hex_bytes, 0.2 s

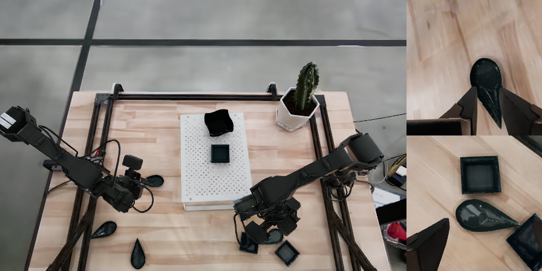R 232 943 110, 26 87 -42, -79 -6 -61, 72. L -211 959 270, 53 80 28, -27 47 -84, 17. Camera 1040, 0 90 43, 100 0 0

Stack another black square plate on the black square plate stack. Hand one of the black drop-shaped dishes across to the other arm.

82580687A83E8217CA15E7D982780881D7FB812CDE
